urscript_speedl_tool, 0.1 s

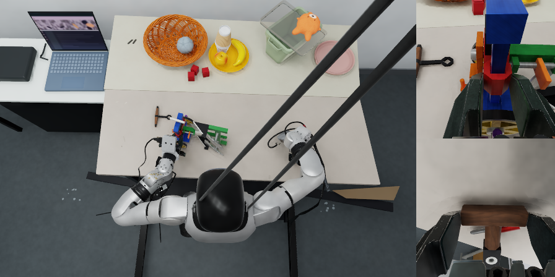R 376 1030 255, 25 92 -29, 76 -1 65, 60. L -109 963 326, 24 35 91, 97 -6 -23, 22. Camera 1046, 1 95 31, 100 -1 0

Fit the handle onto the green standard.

speedl(in_tool([-0.001, 0.008, -0.141, -0.07, 0.23, -0.47]), a=5) # right
rq_move(196) # right
speedl(in_tool([0.000, 0.000, 0.000, 0.00, 0.00, 0.00]), a=5) # left
rq_move(255) # left
